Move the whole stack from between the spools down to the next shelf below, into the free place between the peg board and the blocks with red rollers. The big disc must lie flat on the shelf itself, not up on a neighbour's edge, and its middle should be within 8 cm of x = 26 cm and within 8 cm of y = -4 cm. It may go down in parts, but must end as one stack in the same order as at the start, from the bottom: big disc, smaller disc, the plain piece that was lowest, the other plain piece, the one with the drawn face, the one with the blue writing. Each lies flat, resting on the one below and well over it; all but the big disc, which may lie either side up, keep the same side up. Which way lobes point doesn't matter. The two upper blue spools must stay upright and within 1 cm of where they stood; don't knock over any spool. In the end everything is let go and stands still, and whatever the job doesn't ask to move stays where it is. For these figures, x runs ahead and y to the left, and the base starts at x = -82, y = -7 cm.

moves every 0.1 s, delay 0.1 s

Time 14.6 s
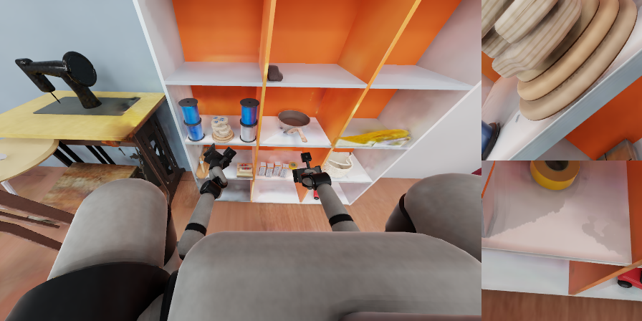C546 R587658382515567573597477501089e576602266 L475624393503500600570571498074e464606262

L502502499
L502502499
L502502499
L501502499
L501502499
hold
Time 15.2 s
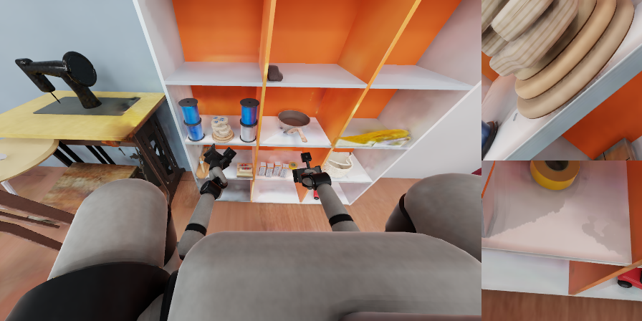C546 R587658382515567573597477501089e576602266 L476624393503500600570571498074e464606262

hold
L502502503500500507500
L502502506500501515500
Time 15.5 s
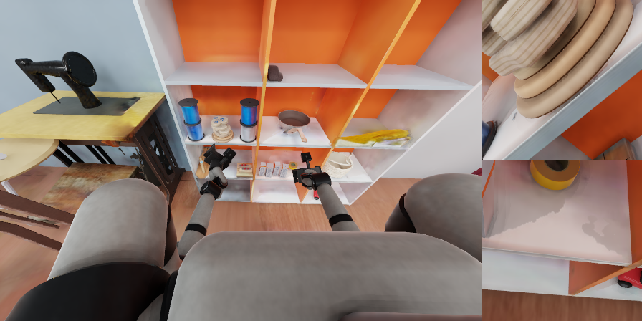C546 R587658382515567573597477501089e576602266 L476625393503500600569572498074e464606262

L500504508500500518500
L499498510501500518500e506498510
